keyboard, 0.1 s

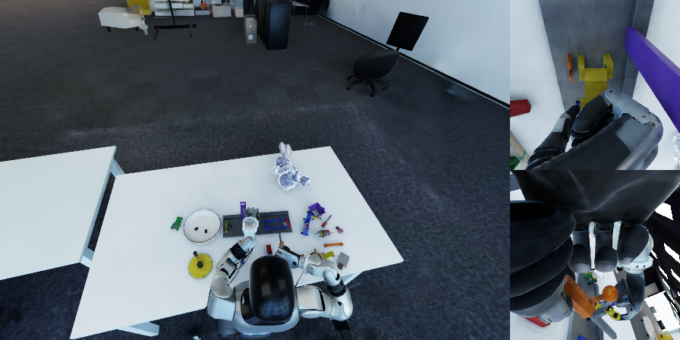R 129 901 340, -8 70 71, 100 3 9, 15, tips 8 -82 133, 7 -110 131, 13 -77 86, 27 -80 86, 39 -82 70. L 19 937 506, 31 94 12, -8 -10 99, 35, tips 7 70 135, 3 118 134, 10 78 85, 25 81 82, 38 84 71. Camera 1011, 1 75 66, 100 -2 0

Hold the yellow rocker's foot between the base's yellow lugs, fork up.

R> x15 L> f1 w1 k1 x35
